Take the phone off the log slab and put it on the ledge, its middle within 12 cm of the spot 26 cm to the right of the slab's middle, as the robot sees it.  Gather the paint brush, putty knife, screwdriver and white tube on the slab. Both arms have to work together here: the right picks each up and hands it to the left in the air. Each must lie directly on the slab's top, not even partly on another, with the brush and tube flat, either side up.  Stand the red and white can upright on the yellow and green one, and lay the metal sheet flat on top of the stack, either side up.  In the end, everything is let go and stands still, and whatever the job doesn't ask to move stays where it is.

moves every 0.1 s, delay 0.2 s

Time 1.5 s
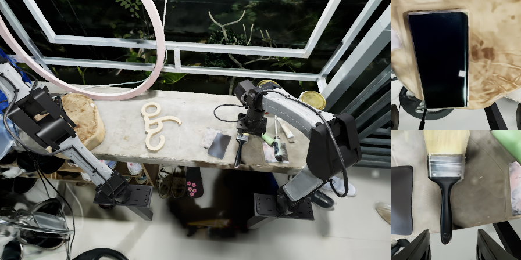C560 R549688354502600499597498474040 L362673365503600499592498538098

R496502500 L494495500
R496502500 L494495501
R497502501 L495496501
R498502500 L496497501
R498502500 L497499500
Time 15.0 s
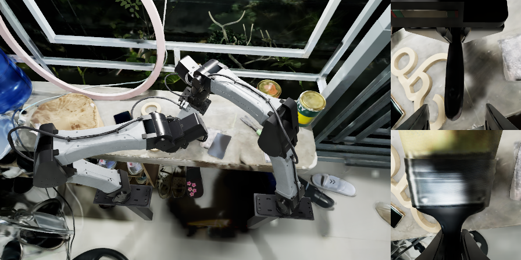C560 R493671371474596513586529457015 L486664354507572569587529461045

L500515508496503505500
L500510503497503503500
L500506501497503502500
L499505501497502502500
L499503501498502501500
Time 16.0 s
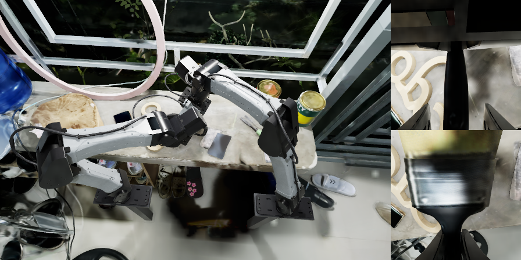C560 R493671371474596513586529457015 L486670358506574567585532457045

L500500500500499500464
L500500500500499500484
L500499500500500500489
L500499500500500500489
L500500500500499500489
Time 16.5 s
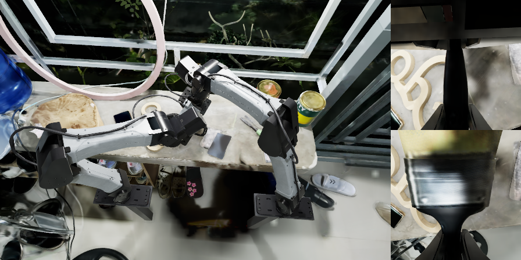C560 R493671371474596512586529457015 L486670358506574567584532457020

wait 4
R500499500500500500536
R500499500500500500536
R500499500500500500523 L500498501
L501496501
L501496501
L501496501
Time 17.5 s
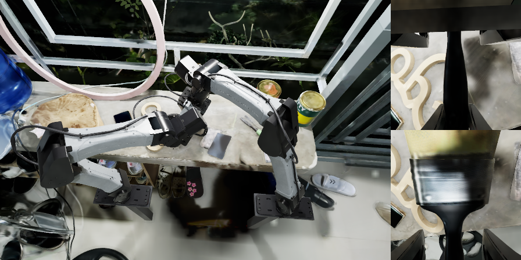C560 R493671371474596513586529457050 L486671358504575566585532458020

R504493501 L494500492
R508485503 L487504483
R514481505500498500500 L467504486501498498490
R518481507500496500500 L449504493500496497490
R531494506500489498500 L433502500500494496490
R538504504501482497500 L425504502499494496490
R548512498501476495500 L423508501497497497490
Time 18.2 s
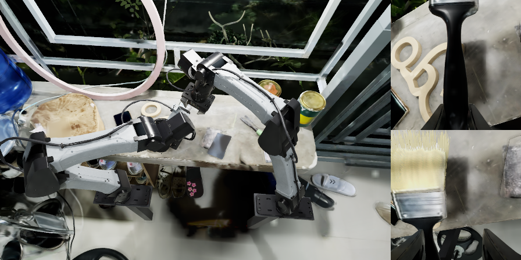C560 R498666373476596512587527458050 L471670356504574568589528464020

R551509496502472496500 L426510499496500498490
R552505496503470497500 L431512497495504499490
R552506496503469498500 L437514496494508498490
R551509495503468497500 L444515497494512497490
R551510494503468497500 L451516500496517495490
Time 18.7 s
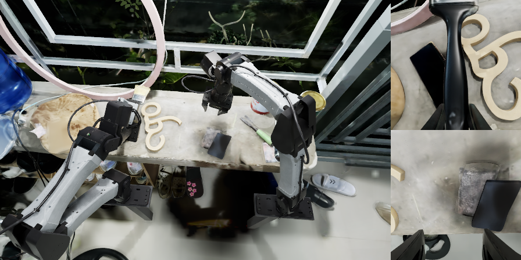C560 R520673373484599504597517482050 L431668358491573568597521491020

R551510495503467497500 L455514505498519493490
R552510495503467497500 L453510511502518492490
R552511496504467496500 L448501516507516494490
R552512495504467496500 L441496519511512497490
R552512495504468495500 L437498518510509498490
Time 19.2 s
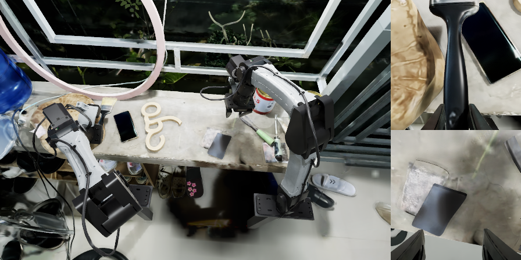C560 R541680372489599497598511516050 L401678356497583556600507494020

R553512495503468494500 L434498517509506498490
R548511496503470495500 L432500516508504498490
R544510496503472495500 L431501515508502498490
R536507495503476496500 L439500514508501499490
R531505494503479497500 L446500513507500499490
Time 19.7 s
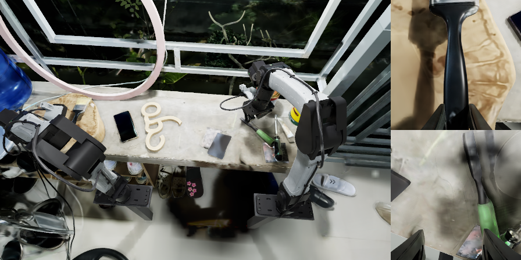C560 R561687372497600496589505546050 L371683360502582557600500496020

R523502494502483498500 L462497511507501499490
R518501494502487498500 L473497510507502499490
R510499495502491499500 L488495508507503499490
R506498494502494500500 L496495507506503499490
R504497495502496501500 L501494506506503499490
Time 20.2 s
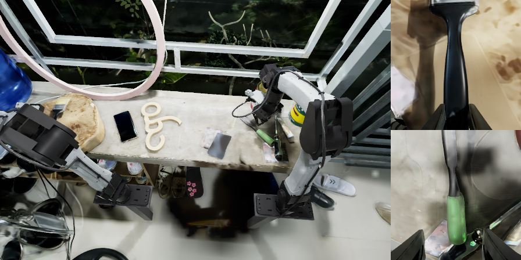C560 R570689372501600496579501561050 L353685362501581558600499500020

R504497494 L501494506506503499490
R503497494 L502495506506503499490
R503497494 L502495506506503499490
R502497496 L501496505505503499490
R501499498 L501497504504502500490
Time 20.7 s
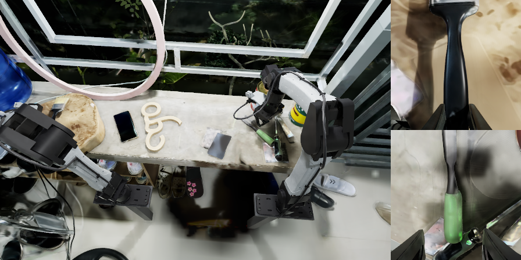C560 R571689371501600498577501564050 L354684363502580560600499499020

L501498502
hold
hold
hold
hold
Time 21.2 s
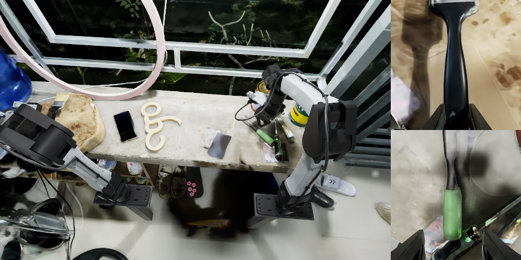C560 R571689371501600498577500564050 L354683364504578563600498497020

hold
R499514499500501500500 L500510499
R499528498 L501520499
R500539495498502500500 L504526498
R500544493497502500500 L506528497498500496490
R500541494496502500500 L505525498498500496490
R501538493494502499500 L505522498498500497490
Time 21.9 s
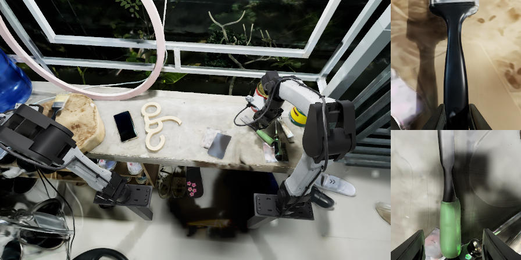C560 R571698372500600503577498564050 L353687364501577564600501497020

R500532494494502499500 L505519498498500497490
R500527495495502499500 L505519498498500497490
R500520495495502500500 L505516498498500497490
R500515495495502500500 L506513497498500497490
R500512496496502500500 L505510498498500497490
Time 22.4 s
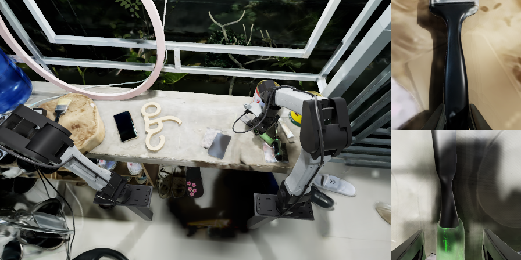C560 R571707371501600502577499564050 L353692364502577564600500497020

R500511496496502500500 L504509498
R500511495496502500500 L504509498
R500511495496502500500 L504508498
R500509496497502500500 L504507498
R499505498 L503505498
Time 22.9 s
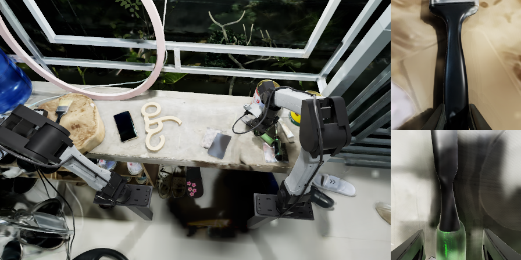C560 R572709370501600500577499564050 L353693364503577563600499497020

L502503499
L502503499
L502503499
L502503499
L502503499
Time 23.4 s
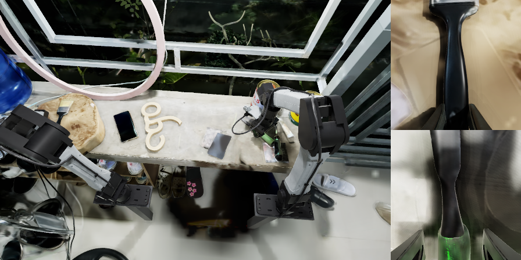C560 R571710370501600499578500563050 L353694364503577563600499497020

L502503499
L502503499
L502503499
L501503499
L501503498
L501503498
L501503499
L501502499
R500500500500500500462 L501502499499499500518
R500500500500500500462 L501502499499499500518
R500500500500500500482 L500501499500499500512
R500500500499500500488 L495498500
R500500500499500500488 L495498500
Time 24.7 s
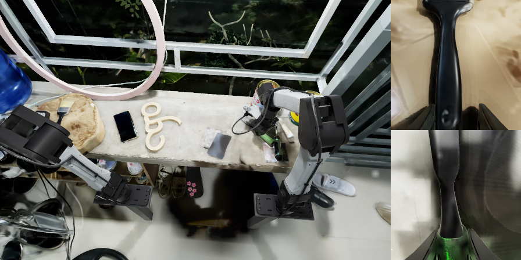C560 R572710370501600499578500562024 L355695364505577563600496497036

R500500500499500500488 L495498500
L495498500
L495498500
L495498500
L495498500
L495498500
L495498500
L495498500
L495498501
R500492501 L495492499
R500484501 L495485497
R500472502 L494474495
R499460506504502501490 L493464494500500504500
R490453511506509503490 L491444492502500507500
R481448513508516504490 L489424492504500510500
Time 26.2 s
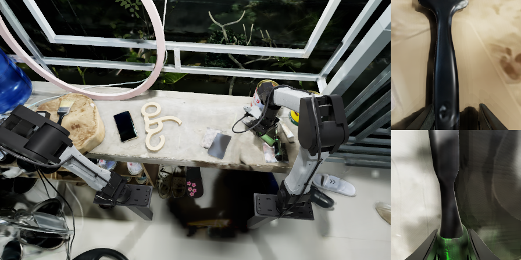C560 R572706367501600491578505562024 L358694361510579560599490497036

R467453513509520505490 L509421496508503516500
R455460511509522506490 L532429500510506519500
R450466507507523507490 L557444502510509516500
R450466506506524507490 L570456503509510512500
R451467506506525507490 L573462505509510511500
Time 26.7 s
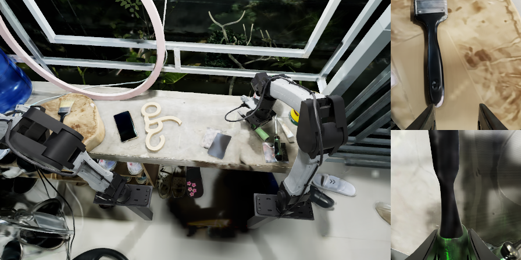C560 R557695369495600493590507544024 L371675356506579561600497494036

R450468506505526507490 L574463505509509511500
R451470504504526507490 L574464504509508510500
R451472503503526508490 L574467502509507508500
R451475503502526507490 L574471501508505507500
R451477502501526507490 L575475500508504505500
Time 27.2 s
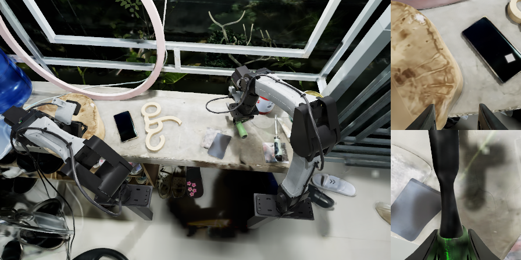C560 R539687370488599499597512521024 L402667356508576564597508479036

R451476502501525507490 L574479498507502504500
R452475502501525507490 L571482496506499503500
R452474503501525507490 L565484497507494502500
R452475503501526507490 L558487498507488501500
R454475502501525507490 L552486502509483501500
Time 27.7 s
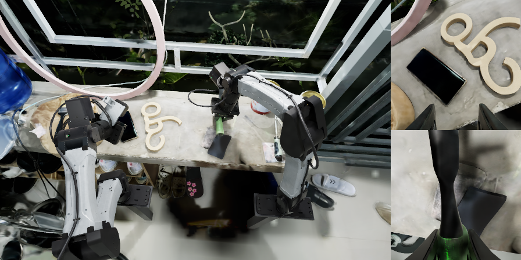C560 R518681370482598503598518495024 L441663353519575564586519452036

R456476502501524507490 L550483508512481500500
R462477502501522506490 L554477512515482498500
R466478503502520506490 L561468513517486494500
R473479503502517505490 L560465513516490490500
R477480504502515504490 L556467511514493489500
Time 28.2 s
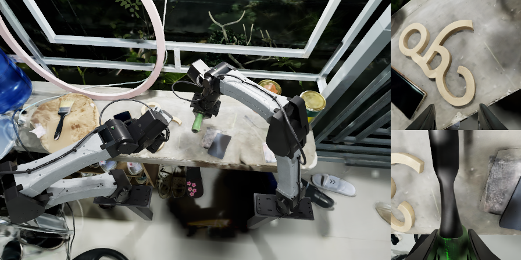C560 R500676370476597506592525470024 L469668350508577564580533450036

R484482504503512503490 L543468508511495488500
R488484505504509502490 L534469507509497489500
R494486504504506501490 L522471506507497489500
R497487505505504501490 L516472505506498489500
R499488504505503501490 L512472505506498488500
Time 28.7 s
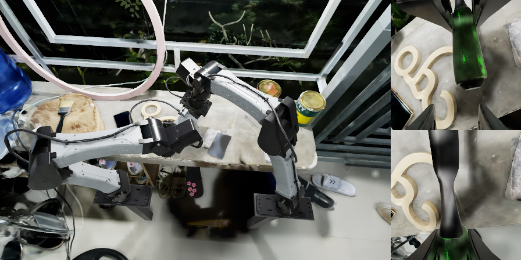C560 R493674370474596508587527458024 L483667351505572570580538455036

R499488504505502500490 L512473504505498488500
R499488504505501500490 L511473504505499489500
R499488504505501501490 L511474503505499489500
R500489503504501501490 L508478503504499491500
R500491502503501501490 L504485501503499494500
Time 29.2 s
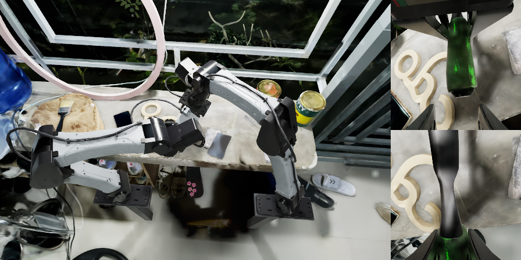C560 R493674370474596509586527457024 L485665352508570571583536456036

R500491502503500501490 L502490501502499496500
R499491501 L501495500
R499491501
R500493500
R500493500
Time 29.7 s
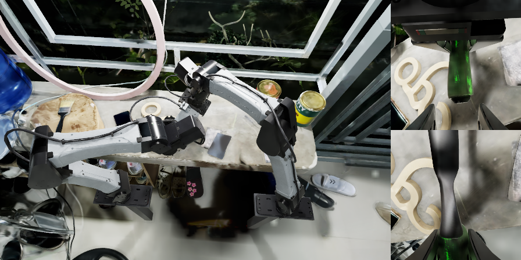C560 R493673371475596511586527457024 L486661352510567573585532458036

R500495499
R500495499
R500496499
R500498500
hold
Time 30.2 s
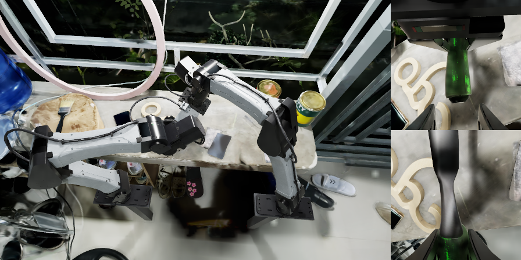C560 R493671371474596512586529457024 L486661352511567573585532458036

hold
hold
L500507506500501500517
L501513513500501500517
L499522517499501503508
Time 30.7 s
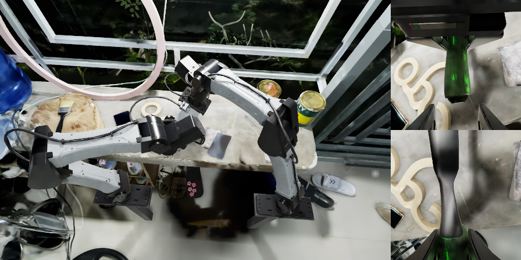C560 R493671371474596512586529457024 L488659354514565575586529459049

L494534517497502508500
L494535513496502509500
L495536510495503510500
L495530505495503509500
L494525501495503508500
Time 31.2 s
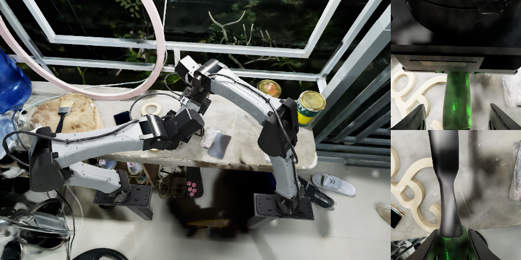C560 R493671371474596512586529457024 L489663360514563576588528461053

L495522499495502507500
L495521498496502506500
L495521499496501506500
L494521499496501506500
L496516499496501505500
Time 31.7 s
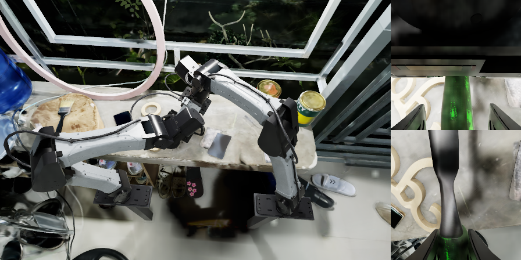C560 R493671371474596512586529457024 L489665361514564575586530459053

L497509499498501503500
L499504499
L499502500
hold
L499501500500500500463
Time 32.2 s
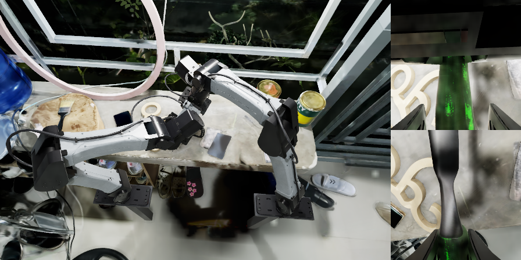C560 R493671371474596513586529457024 L488669360512567573584532457053

L499501500500500500463
L500500500500500500483
L500500500500500500487
L500500500500500500487
L500500500500500500487
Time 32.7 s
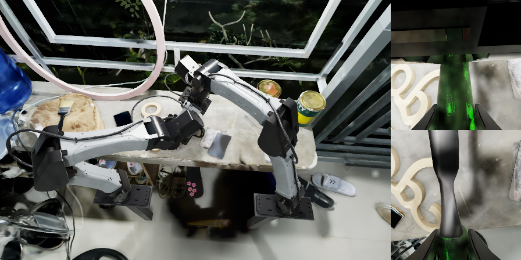C560 R493671371474596513586529457024 L488669360512567573584532457030

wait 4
R500501500500500500528
R500501500500500500528
R500501500500500500518
L500497501
L500497501
L500497501
